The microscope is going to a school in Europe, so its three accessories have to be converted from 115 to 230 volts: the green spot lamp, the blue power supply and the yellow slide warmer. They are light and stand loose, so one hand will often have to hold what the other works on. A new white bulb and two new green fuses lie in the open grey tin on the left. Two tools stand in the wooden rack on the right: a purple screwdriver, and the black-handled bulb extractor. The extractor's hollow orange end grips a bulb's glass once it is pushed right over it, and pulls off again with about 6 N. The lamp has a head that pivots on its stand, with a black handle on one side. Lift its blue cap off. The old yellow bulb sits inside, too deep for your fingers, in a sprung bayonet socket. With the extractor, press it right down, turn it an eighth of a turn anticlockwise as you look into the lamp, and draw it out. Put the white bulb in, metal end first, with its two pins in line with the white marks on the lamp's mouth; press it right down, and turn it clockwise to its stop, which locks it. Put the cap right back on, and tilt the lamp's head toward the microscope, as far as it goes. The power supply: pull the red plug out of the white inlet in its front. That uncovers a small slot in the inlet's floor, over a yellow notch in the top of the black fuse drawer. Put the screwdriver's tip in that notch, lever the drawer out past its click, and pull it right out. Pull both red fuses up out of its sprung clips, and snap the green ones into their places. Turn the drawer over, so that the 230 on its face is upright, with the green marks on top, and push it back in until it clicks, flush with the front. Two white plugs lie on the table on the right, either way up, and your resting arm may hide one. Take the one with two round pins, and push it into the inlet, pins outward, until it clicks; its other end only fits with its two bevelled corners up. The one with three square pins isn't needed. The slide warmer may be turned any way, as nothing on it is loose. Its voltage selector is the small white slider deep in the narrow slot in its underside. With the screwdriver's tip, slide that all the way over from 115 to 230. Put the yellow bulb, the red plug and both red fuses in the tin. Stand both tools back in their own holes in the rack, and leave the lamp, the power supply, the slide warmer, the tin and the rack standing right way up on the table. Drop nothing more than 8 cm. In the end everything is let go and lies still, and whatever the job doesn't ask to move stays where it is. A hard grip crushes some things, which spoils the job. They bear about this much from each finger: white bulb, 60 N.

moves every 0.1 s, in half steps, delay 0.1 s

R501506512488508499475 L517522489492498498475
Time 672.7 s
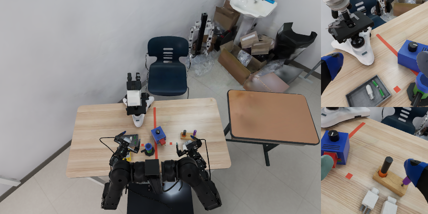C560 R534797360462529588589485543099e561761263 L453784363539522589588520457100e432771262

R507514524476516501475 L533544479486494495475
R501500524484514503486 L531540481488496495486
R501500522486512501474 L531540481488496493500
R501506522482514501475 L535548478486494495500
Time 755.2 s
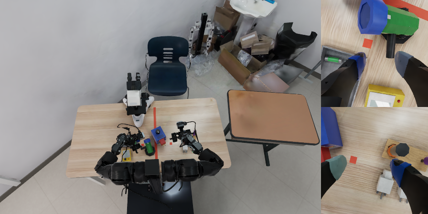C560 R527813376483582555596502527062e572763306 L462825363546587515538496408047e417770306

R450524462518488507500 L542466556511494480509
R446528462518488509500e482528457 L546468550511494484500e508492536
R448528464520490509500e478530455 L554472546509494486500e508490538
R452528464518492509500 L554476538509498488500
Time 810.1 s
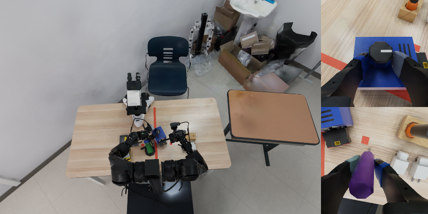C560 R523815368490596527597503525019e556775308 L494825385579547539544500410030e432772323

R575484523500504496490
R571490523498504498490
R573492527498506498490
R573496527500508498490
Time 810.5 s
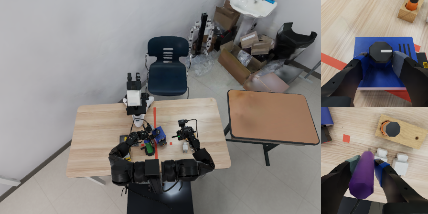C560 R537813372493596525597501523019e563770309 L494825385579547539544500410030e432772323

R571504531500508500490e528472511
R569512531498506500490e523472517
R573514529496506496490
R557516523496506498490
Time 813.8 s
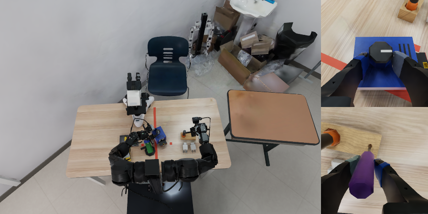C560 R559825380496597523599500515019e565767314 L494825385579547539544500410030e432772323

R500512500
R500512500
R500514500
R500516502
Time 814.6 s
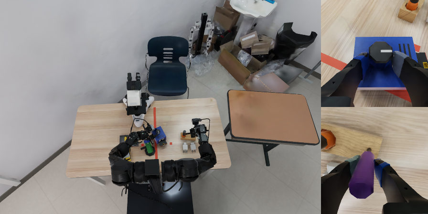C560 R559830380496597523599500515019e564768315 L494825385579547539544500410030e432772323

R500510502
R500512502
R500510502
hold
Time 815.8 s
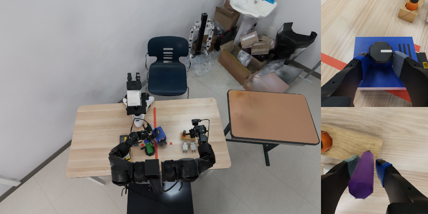C560 R559833381496597523599500516041e563768316 L494825385579547539544500410030e432772323

R500498500500500500505
hold
hold
hold
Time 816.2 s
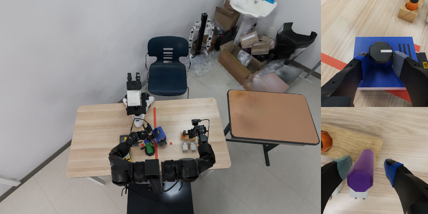C560 R559833381496597523599500516046e563768315 L494825385579547539544500410030e432772323

R502468500
R502436500
R502410504504500500500
R496400504508500500500
R470424493518496505500
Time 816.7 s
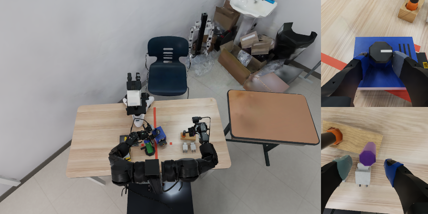C560 R558818380496597523599501515046e567766313 L494825385579547539544500410030e432772323

R449452482528492507500
R457482478518492505500
R453500478520492505525
R445508482528492507525
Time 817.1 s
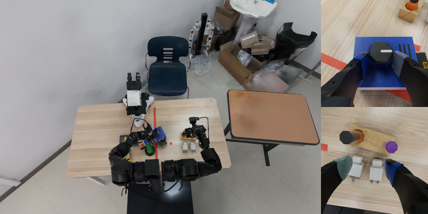C560 R549811378491591539598502520057e569766305 L494825385579547539544500410030e432772323

R453512476518492507514
R453518476518492507511
R447522480526492507510
R447526474518492509505
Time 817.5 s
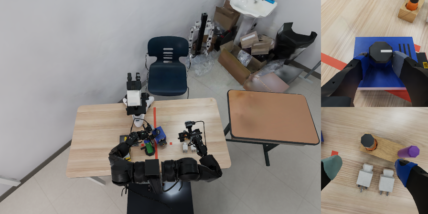C560 R540814375484583554597502526079e568768296 L494825385579547539544500410030e432772323

R447530472516492509500
R443530475526492507500
R451530472516494507500
R449530470514494509500
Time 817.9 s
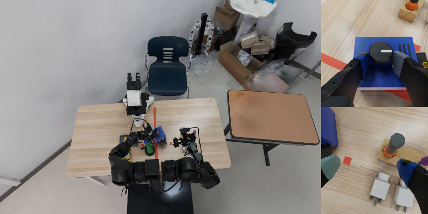C560 R529820369477574563595503532080e565771288 L494825385579547539544500410030e432772323

R445526478526492507500
R453530474518494507500
R451538468514494507500
R445534476522492507500
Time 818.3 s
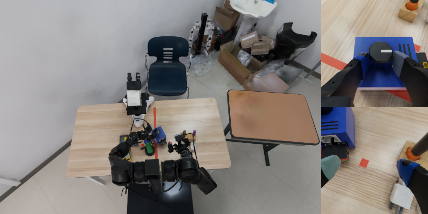C560 R520822368471559575593500536080e560773283 L494825385579547539544500410030e432772323

R453532474516492507500
R455534474514494507500
R453528480520494507500
R451532476516492509500
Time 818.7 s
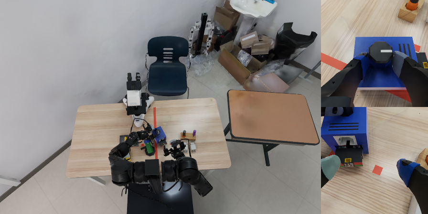C560 R510827364464545581591500541080e555775280 L494825385579547539544500410030e432772323

R473522485508496504500
R482520495504498500500
R480518503508498502500
R478520501506498502500
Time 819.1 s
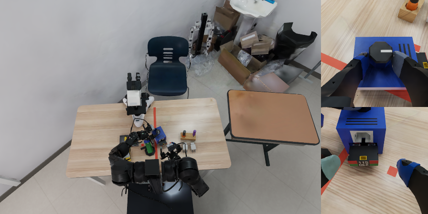C560 R505831362461539583590499543080e551777281 L494825385579547539544500410030e432772323

R482520499504498500500
R484514501
R490510500502498500500
R494508504
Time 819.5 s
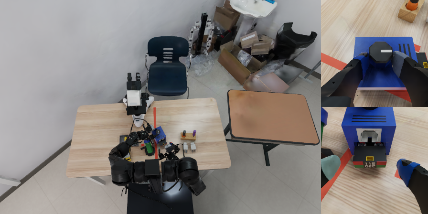C560 R502833363459536584590499544080e548779283 L494825385579547539544500410030e432772323

R496512508
R495512512
R496508510498500500500
R496506504
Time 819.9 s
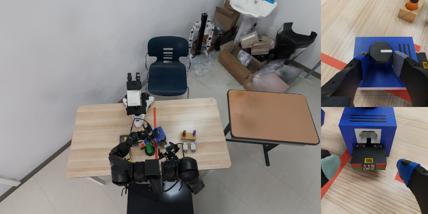C560 R502834365460536584590498544080e547780284 L494825385579547539544500410030e432772323

R496504500
R498504498
R498504498
hold
hold
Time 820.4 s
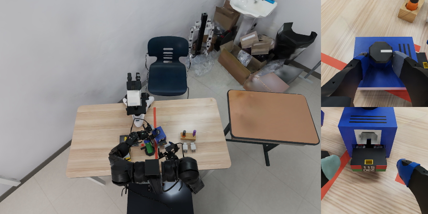C560 R501835365460536584590499544080e546780285 L494825385579547539544500410030e432772323

hold
hold
R496510508
R493518514496500502500
R493514514
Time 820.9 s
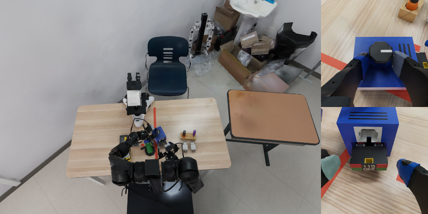C560 R500837366460538583590500544080e545781286 L494825385579547539544500410030e432772323

R495510512
R496512510498500500500
R496512510
R496510510498498500500
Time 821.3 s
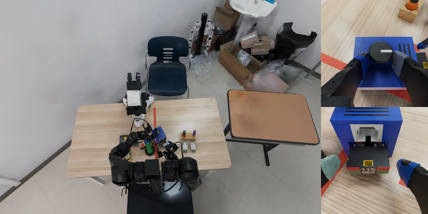C560 R500839368460539583590500544080e543782289 L494825385579547539544500410030e432772323

R496510508
R498506508498500500500
R498506506
R498502504498500500460
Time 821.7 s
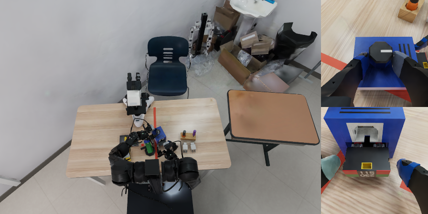C560 R499841369459540582590500544080e542782291 L494825385579547539544500410030e432772323

R500500502500500500460
R500498500500500502460
R500498500500500502460
R498498502500500500460
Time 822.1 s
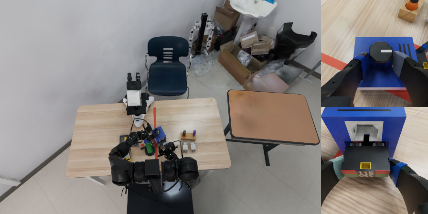C560 R499841369459541582590501544054e542782291 L494825385579547539544500410030e432772323

R500498500500500500460
hold
hold
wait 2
R515498479
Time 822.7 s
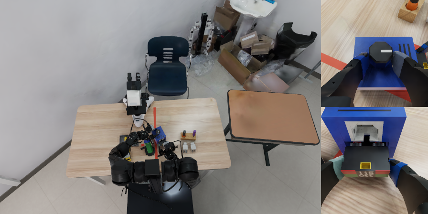C560 R499841369459541582590501544054e543782290 L494825385579547539544500410030e432772323

R530498455502502498490
R535500439
R531500437
R526488449502496498490
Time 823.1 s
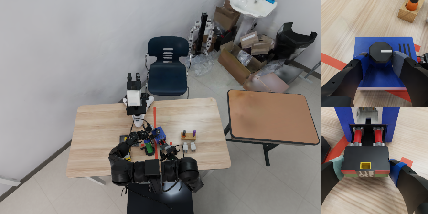C560 R504841359460541582590500544054e547779284 L494825385579547539544500410030e432772323

R520478457502492496490
R509450480506486492490 L500500500500500500523
R502432496509480488490 L500500500500500500523
R498428506510480490490 L500500500500500500519
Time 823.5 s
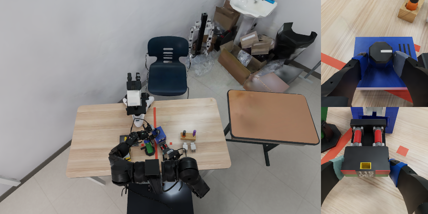C560 R506834353454542578585495552054e555774279 L494825385579547539544500410049e431771322

R496414506513478489490 L482478491
R494400504513472485490 L465454482
R489400516517468485490 L453434482504498504500
R487414523519468485490 L457428482510500506500e427462473
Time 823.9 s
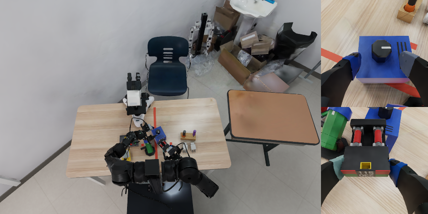C560 R505817354444542572573483566054e565768280 L487817383578549540545501411052e424768319

R485440523517470483490e523488527 L467424485514502505475e437458479
R483454523517470483490e513496529 L467432485512502509475
R487472519513480489490 L480450489508502506487
R489478524513480489490 L476450489514502509490
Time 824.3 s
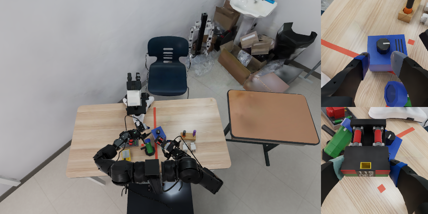C560 R502809357435542564556469577054e569766285 L480804380576549543544510411028e413761314

R487482525511474484490 L467446485519502513491
R491486524509482488490 L474460489514500511495
R489488526511480488490 L483476487515500513500
R483492527513472485490 L483478481521502515500
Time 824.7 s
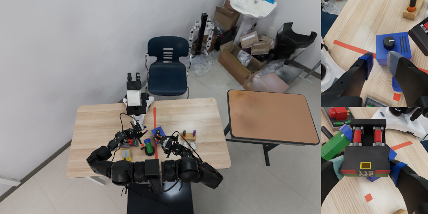C560 R498806361429544555540460583054e570767292 L475796378572549549543524413019e407756310

R480490537515470483490 L481488475523504517500
R480494539515472483490 L491498474523504515500
R476496539515470485490 L499506474521502515500
R476496541515470485490 L503512474521502517500
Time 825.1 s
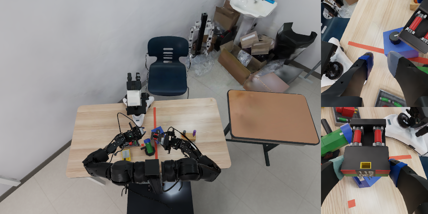C560 R494805367424549543514448584054e568768303 L472794375566548557538544419019e404754306

R476496543515470483490 L519520475521502517500
R474498541515470483490 L531530475521502515500
R476498537513474487490e487480569 L535534486516502511500
R481498531511478488490e491474562 L526534495508502506500
